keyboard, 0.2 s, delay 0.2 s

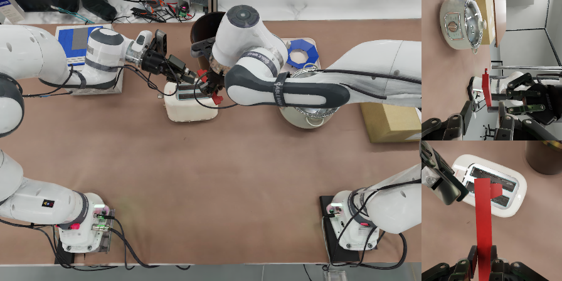R 4 751 456, -18 98 5, 86 13 50, 20. L -72 744 511, 93 21 -31, 20 -98 -6, 35. Camera 1061, -1 94 35, 100 1 0

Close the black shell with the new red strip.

R> x19 L> d1 x1
